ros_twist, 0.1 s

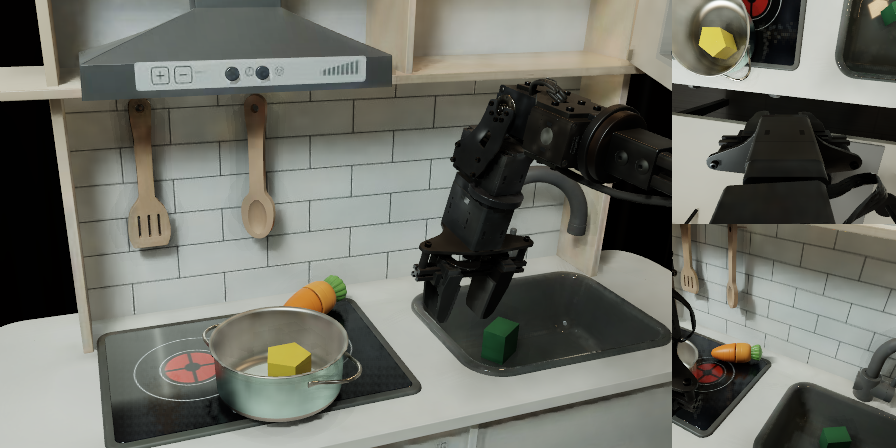R 222 38 122, 18 11 -98, 4 -99 -11, 29. Camera -198 325 381, 85 -37 -37, -39 -92 2

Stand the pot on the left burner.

twist: {linear: {x: 0.204, y: 0.116, z: -0.031}, angular: {x: 0.19, y: -0.15, z: 0.11}}
gripper: {position: 0.028}
